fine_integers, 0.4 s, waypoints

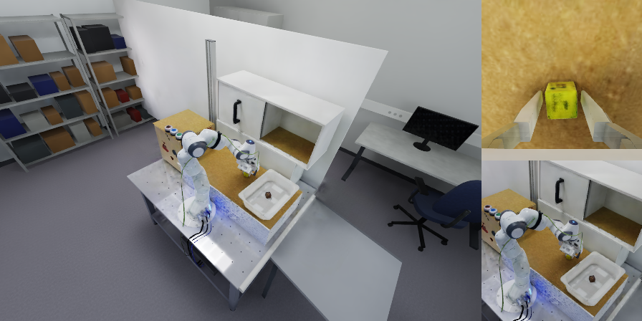R 391 -124 22, 0 0 -100, 19 -98 0, 52. Camera -615 -879 1257, 58 48 -66, 67 -74 6
39075,-12398,2194,-31246,-2967,2,5249

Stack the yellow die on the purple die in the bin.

39018,-12401,2417,-31293,-2968,-45,985
